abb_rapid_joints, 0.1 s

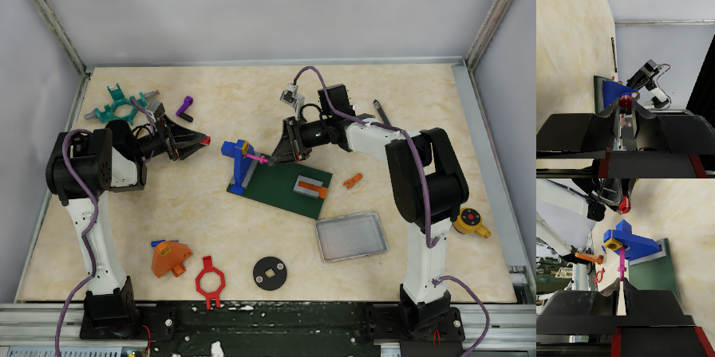R joints 22 115 74 -5 -60 5, 356 -8 105, 0 94 -35, 66 -26 -70, 7. L joints 5 131 55 75 70 -89, 425 168 96, 43 -90 0, 0 0 100, 22. Camera -167 -35 953, 49 4 -87, 1 -100 -4
T_ROB_R: MoveAbsJ [21.7,115.5,74.4,-5.5,-60.2,5.1], vmax, fine, tool0;
T_ROB_R: g_MoveTo 7.1;
T_ROB_L: MoveAbsJ [5.0,130.9,55.2,75.3,69.7,-89.0], vmax, fine, tool0;
T_ROB_L: g_MoveTo 21.9;

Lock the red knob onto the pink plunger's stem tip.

T_ROB_R: MoveAbsJ [23.0,118.6,77.7,-3.2,-59.4,5.8], vmax, fine, tool0;
T_ROB_R: g_MoveTo 0.0;
T_ROB_L: g_MoveTo 0.0;
